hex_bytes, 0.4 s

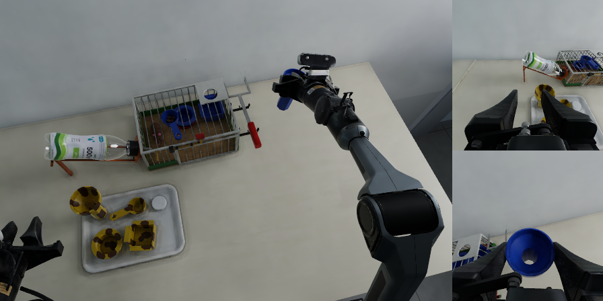R 184 661 560, -16 55 82, 98 18 7, 71. L -380 603 159, -19 46 87, 98 2 20, 40. Camera 864, 0 88 47, 100 0 0

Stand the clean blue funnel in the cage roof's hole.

8AC5C885C8B37EF7036D880080080080080080098B
